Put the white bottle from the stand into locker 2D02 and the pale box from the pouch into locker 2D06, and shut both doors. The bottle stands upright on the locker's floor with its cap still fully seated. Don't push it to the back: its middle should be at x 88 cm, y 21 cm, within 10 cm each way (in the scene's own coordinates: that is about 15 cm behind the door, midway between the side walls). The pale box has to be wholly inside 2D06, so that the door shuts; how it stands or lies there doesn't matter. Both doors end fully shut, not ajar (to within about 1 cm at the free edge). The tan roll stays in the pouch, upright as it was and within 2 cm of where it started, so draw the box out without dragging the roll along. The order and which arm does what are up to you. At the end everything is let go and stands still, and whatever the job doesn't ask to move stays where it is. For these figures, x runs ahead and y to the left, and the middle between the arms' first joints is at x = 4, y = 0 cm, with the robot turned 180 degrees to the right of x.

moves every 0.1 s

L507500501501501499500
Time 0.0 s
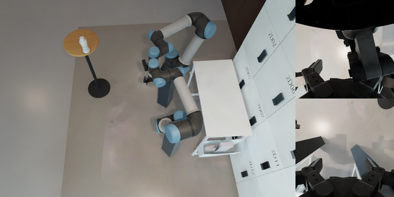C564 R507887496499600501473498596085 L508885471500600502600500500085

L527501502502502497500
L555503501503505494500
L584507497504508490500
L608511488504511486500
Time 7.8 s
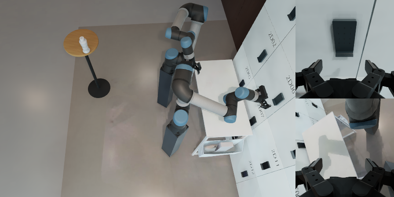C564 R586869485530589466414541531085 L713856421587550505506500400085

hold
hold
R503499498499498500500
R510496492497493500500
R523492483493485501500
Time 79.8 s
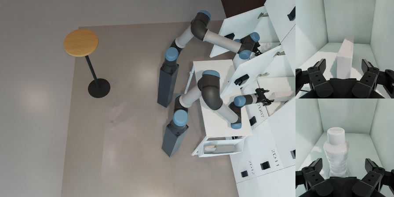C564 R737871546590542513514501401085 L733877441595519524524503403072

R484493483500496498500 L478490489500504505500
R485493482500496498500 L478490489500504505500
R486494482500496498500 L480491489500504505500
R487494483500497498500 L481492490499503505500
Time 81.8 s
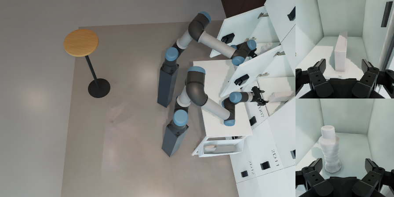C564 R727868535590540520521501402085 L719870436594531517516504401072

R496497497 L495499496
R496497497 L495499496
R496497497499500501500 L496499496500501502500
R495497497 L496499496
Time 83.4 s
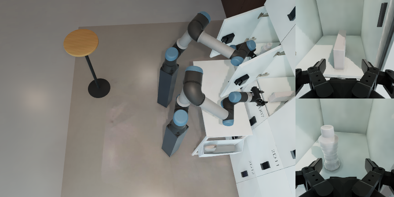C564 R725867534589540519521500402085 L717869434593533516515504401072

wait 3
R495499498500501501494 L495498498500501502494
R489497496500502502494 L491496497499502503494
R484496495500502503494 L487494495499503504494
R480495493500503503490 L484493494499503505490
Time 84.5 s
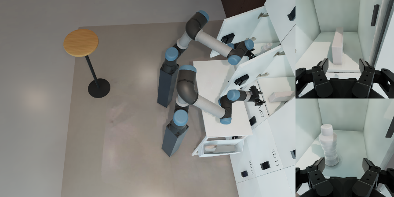C564 R718864531589544516517501402075 L710866432592539512511504401062

R480497493500503503500 L485493493500503504500
R480497493500503503500 L484493494500503504500
R480496493500503503500 L484493494500503504500
R479496492500503504500 L483493493499503504500
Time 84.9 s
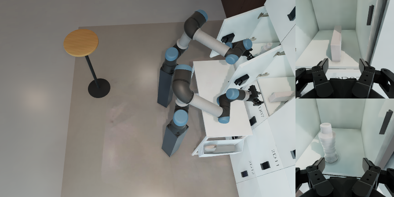C564 R713863530588546514515501401075 L707865431590542509509504400062

R478495492500503504500 L482492493499503505500
R477495492500503504500 L482492492499503505500
R477495492500503504500 L481492492499503505500
R476495491500504504500 L481492492499503505500
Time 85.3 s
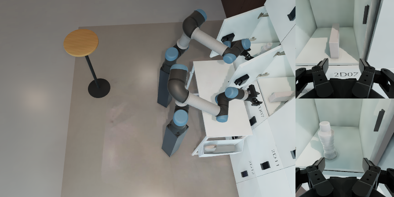C564 R708861528587548512513501401075 L702863429589545507506503400062

R476496491500504504500 L481491492499503505500
R480497493500503504500 L484493494500502504500
R480497493500503504500 L484493494500502504500
R480497493500503504500 L484492494500502504500
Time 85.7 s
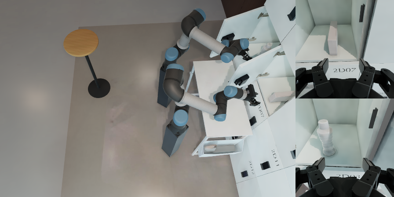C564 R703860526586551509510502400075 L698861427587549505504503400062

R479496493500503504500 L483492494499503504500
R478496492500503504500 L482491494499503504500
R477495492500503504500 L482490494499503504500
R477495492500503504500 L481489494499503505500
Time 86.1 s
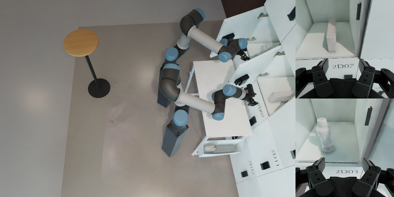C564 R698858524584553507507502400075 L693860426585552503502503400062

R476495492500504504500 L481489494499503505500
R476495492500504504500 L481489494499503505500
R480497493500503503500 L485491495500503504500
R480497493500503503492 L485491496500503503500
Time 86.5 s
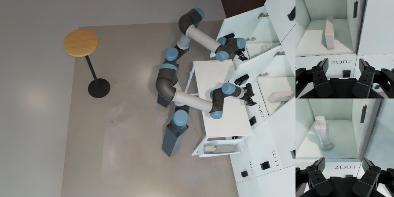C564 R693857523583556505505502400075 L689858425583556501499502400062

R480497493500503503492 L484490497500503503500
R479496493500503504492 L483490497500503503500
R478496492500503504490 L481489498500503504500
R477495492500503504500 L481489498499503504500
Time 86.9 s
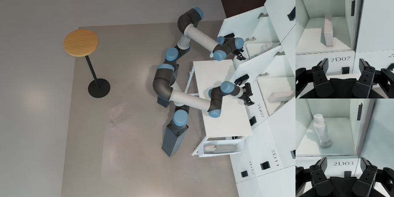C564 R688855521582558503502502400067 L685856424581558499497502400062

R477495492500503504500 L480489498499503504500
R476495492500504504500 L480489498499503504500
R476495492500504504500 L480489499500503504500
R480497494500503504500 L484491499500502503500
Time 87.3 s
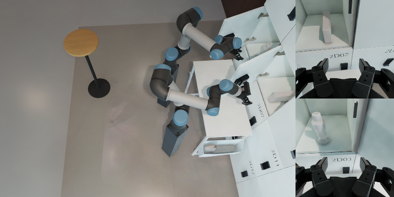C564 R682854519580560500499501400065 L680854423579561496494501400062

R480497495500503504500 L484491501500502503492
R480496496500503504500 L483491502500502503492
R478496496500503504500 L482491502500502503492
R477495496501504504500 L481490503500502503490
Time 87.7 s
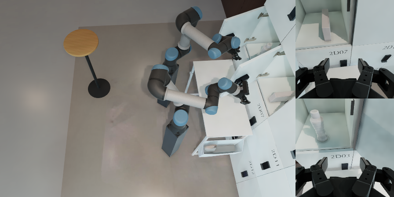C564 R678852518578562498497501400065 L676852423577564495492501400056

R476495496501504504500 L480490503500502503500
R476495496501504505500 L480490504500502504500
R476495496500504505500 L479490504500503504500
R476494496500504505500 L479490504500503504500
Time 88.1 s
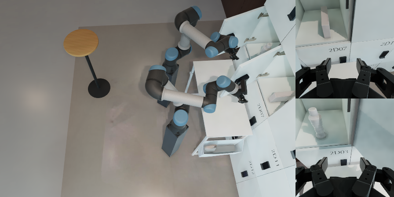C564 R672851517576565496494501400065 L671851424575566493490501400052

R480495497500503504500 L483491504500502503500
R480495498500503504492 L484491505500502502500
R480494500501503504492 L484491506500502502500
R478494501501504504492 L482491507500502502500
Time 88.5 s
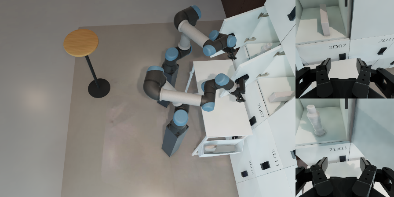C564 R667849517574568494491501400062 L667849425573568492488501401052

R477493502501504505490 L481491507500502503500
R476493503501505505500 L480491508501502503500
R476493503501505505500 L480490508501502503500
R476493503501505505500 L480490508501502503500
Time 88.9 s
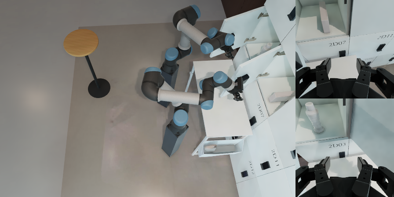C564 R662847517571570492487502401055 L662847426571570490486501401052

R476493503501504505500 L480490508500502503500
R481494502500503504500 L484492507
R481494504500503504500 L484492507500502502492
R481494505500504504500 L484492508500502502492
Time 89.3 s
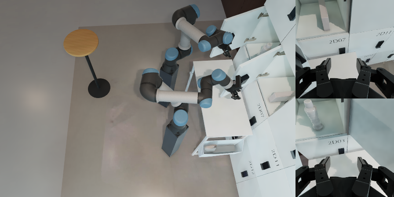C564 R657845518568573490484502401055 L658846428569572489484500401052

R480493507501504504500 L483492508501502502492
R479493508501505505500 L482491509
R479493509501505505500 L481491509501502502500
R478492509501505505500 L480491510
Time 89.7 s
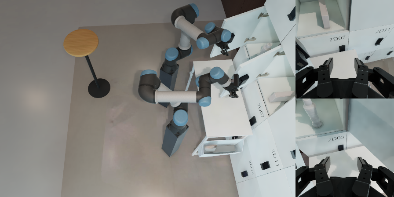C564 R652844520565575488481501402055 L653844429567573489483501402044

R478492510501505505500 L480491510500502502500
R478492510502505505500 L480491510500502502500
R482494508501504504500 L484492508
R483494509502504504490 L484492509500502502494
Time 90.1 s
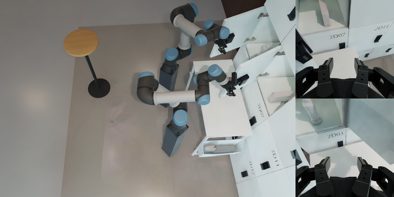C564 R647842523562578487477502403055 L649843431566574487481500402044

R483494510501504504490 L484492509501502502494
R483493511502504504490 L483492510501502502494
R482493512502504505490 L482491510
R481492513502504505500 L482491511501502502500
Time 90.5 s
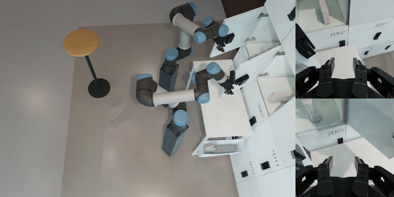C564 R643840525559580486474502403045 L645842434564576487479501402038

R481492513502505505500 L482491511
R480492514501505505500 L481491511500502502500
R480493514501505505500 L481490511500502502500
R484494511501504504500 L484492509
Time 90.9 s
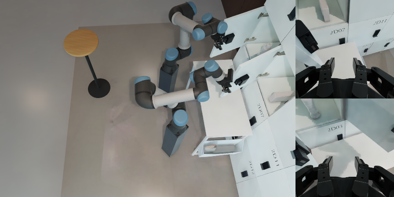C564 R639838529555582485471502404045 L640840436562577486477500403038

R485494512501504504494 L486491511500502502495
R485494513502504504494 L488491512500502502495
R484493514502504504494 L488491514500502502495
R483493515502504504490 L488490515501502502490
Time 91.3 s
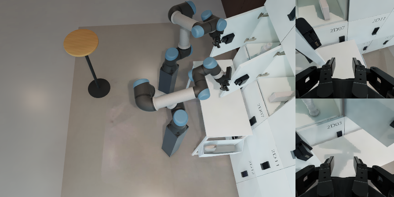C564 R635836532552584484467502405040 L637838438561578485476500403034

R483493516502504504500 L488490516501502502500
R482493516501504505500 L488490517501503501500
R482492516501504505500 L488490517500503501500
R482492516501504505500 L488490517500503501504
